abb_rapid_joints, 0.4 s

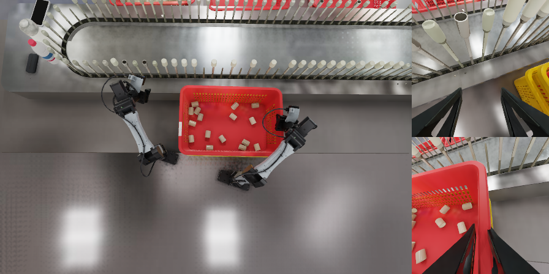R joints -26 97 110 -75 -37 -29, 382 -307 317, 60 38 -71, 31 -92 -24, 19. L joints 45 80 93 -71 30 35, 282 397 316, 68 -3 -73, 0 -100 3, 67. Camera -1 -17 1532, 13 2 -99, 33 -94 2
T_ROB_R: MoveAbsJ [-25.8,97.1,109.6,-74.9,-37.0,-29.5], vmax, fine, tool0;
T_ROB_R: g_MoveTo 19.3;
T_ROB_L: MoveAbsJ [44.8,79.7,92.9,-70.8,29.6,35.2], vmax, fine, tool0;
T_ROB_L: g_MoveTo 67.3;

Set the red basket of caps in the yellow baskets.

T_ROB_R: MoveAbsJ [-25.3,95.9,108.8,-73.3,-33.5,-31.2], vmax, fine, tool0;
T_ROB_R: g_MoveTo 42.4;
T_ROB_L: g_MoveTo 68.2;
